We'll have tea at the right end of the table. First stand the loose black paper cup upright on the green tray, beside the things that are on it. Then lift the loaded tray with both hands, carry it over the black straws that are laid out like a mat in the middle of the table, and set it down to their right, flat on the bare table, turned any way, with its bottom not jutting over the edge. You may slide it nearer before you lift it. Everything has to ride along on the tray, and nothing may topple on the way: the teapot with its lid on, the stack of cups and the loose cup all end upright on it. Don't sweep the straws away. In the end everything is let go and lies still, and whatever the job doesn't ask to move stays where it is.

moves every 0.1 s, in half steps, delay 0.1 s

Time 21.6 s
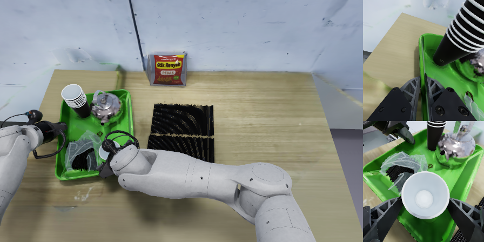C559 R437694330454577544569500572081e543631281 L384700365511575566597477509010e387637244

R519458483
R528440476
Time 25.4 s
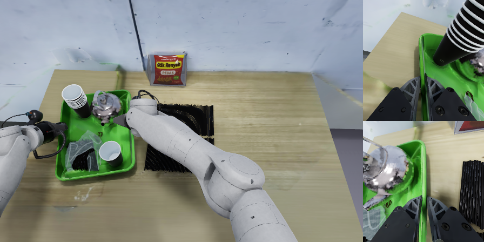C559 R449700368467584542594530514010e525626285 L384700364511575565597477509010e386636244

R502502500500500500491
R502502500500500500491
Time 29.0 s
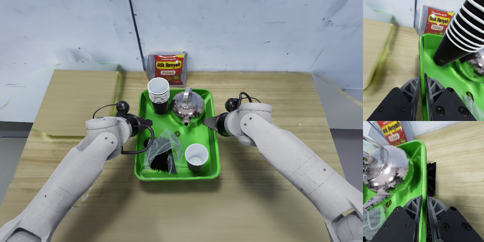C559 R531685354474585546596529501010e589620256 L467685361521575563597477495010e408647255

R613502482500508500491 L614498500500506500491e557504540
R613502482500508500491 L612498500500508502491
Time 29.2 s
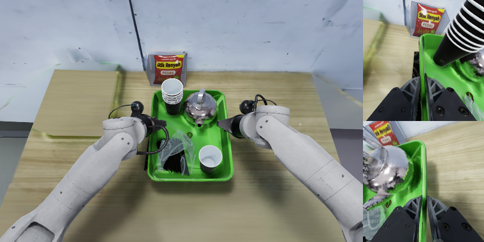C559 R540685353475585547596529499010e592617252 L475686361522575562597477493010e413648257

R615502481500508500491 L614498498500508500491
R615502481500508498491 L614498498500508500491
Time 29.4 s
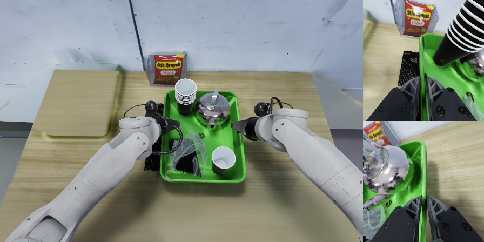C559 R551685351475584548595530497010e596614247 L486685361523575562597477491010e419648261

R615502481500508498491 L616498497500506500491
R617502481500508498491 L616498497500506502491
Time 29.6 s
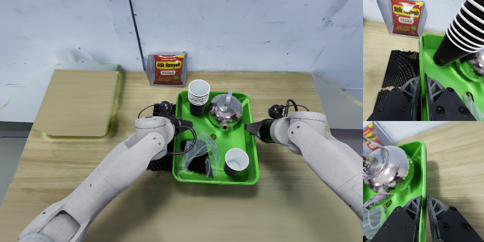C559 R561685349476584548595530495010e599610243 L497686360525575561597477489010e426648263

R617502481500508498491 L616498497500508502491
R615502481500508500491 L614496498500508502491
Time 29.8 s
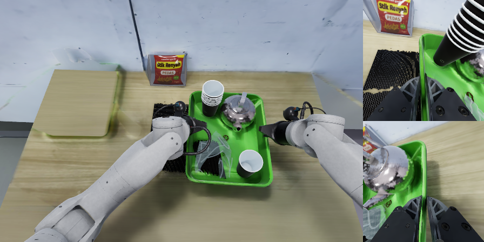C559 R575685347478584549595529492010e601606240 L511686360526575561596477487010e436647267

R613502482498508500491 L614496498500508500491
R605504482498508498491 L604500496502508500491
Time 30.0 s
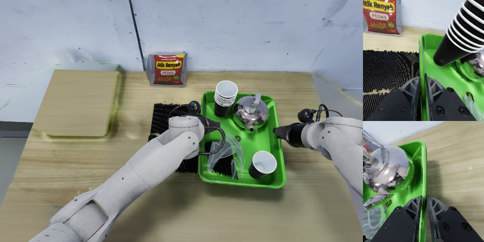C559 R583685346478584549595530491010e602604238 L520686360527575560596477485010e442645269

R595506483500508498491 L594500497502506502491
R577518486500506498491 L576512496
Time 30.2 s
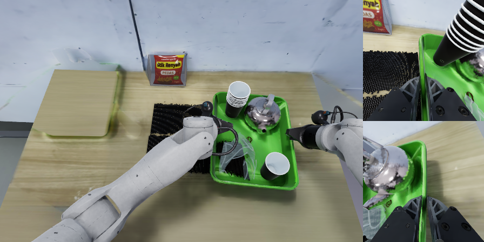C559 R595685344480584550595529489010e603602237 L532686359529575560596477483010e450642271

R563532489 L562524497
R545546491 L544540497500504502491
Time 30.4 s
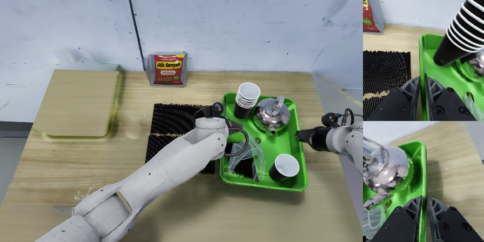C559 R601688343481584550595529488010e602602237 L538689359529575560596477482010e455640272

R536552493 L534546497
R526548494 L522542496
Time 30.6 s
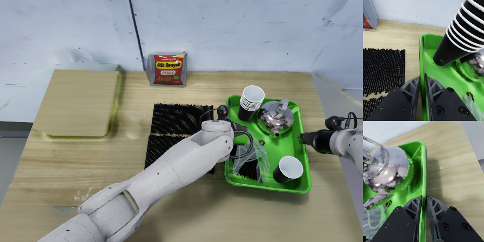C559 R604692343481584550595529488010e602604238 L541693359530575559595477481010e458638272

R522540494 L518532497
R514528497 L512522499
